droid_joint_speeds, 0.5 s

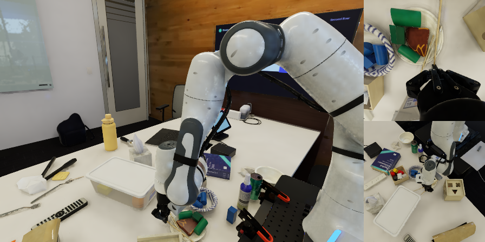R joints 22 49 -2 -125 2 178 16, 483 172 27, 5 1 -100, -1 100 1, 4. Camera 92 549 642, 61 -72 -34, -76 -65 3

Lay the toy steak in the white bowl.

[-0.01, 0.00, 0.00, 0.00, -0.03, 0.00, 0.02, 0.99]
